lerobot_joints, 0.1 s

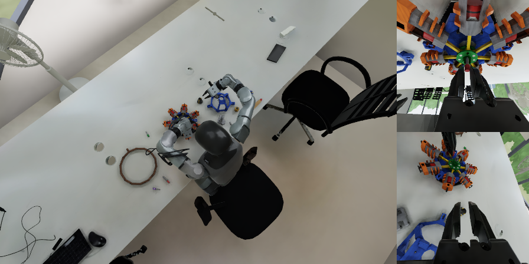R joints -65 -74 71 44 51 -44 67, 323 -217 150, 30 71 -64, 92 -5 38, 13. L joints -117 31 -115 -5 30 -7 -43, 311 -23 102, 46 -18 -87, 38 92 1, 9. Camera -76 196 1235, 23 -20 -95, -68 -74 -1
{"right_j1.pos": -65.5, "right_j2.pos": -74.3, "right_j3.pos": 71.4, "right_j4.pos": 43.7, "right_j5.pos": 51.3, "right_j6.pos": -44.1, "right_j7.pos": 66.9, "right_grip.pos": 16, "left_j1.pos": -117.2, "left_j2.pos": 31.5, "left_j3.pos": -115.2, "left_j4.pos": -4.8, "left_j5.pos": 29.7, "left_j6.pos": -6.7, "left_j7.pos": -42.9, "left_grip.pos": 12}

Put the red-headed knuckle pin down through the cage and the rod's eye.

{"right_j1.pos": -65.5, "right_j2.pos": -74.3, "right_j3.pos": 71.4, "right_j4.pos": 43.7, "right_j5.pos": 51.3, "right_j6.pos": -44.1, "right_j7.pos": 66.9, "right_grip.pos": 17, "left_j1.pos": -116.1, "left_j2.pos": 30.8, "left_j3.pos": -115.8, "left_j4.pos": -4.2, "left_j5.pos": 30.4, "left_j6.pos": -6.1, "left_j7.pos": -42.6, "left_grip.pos": 0}
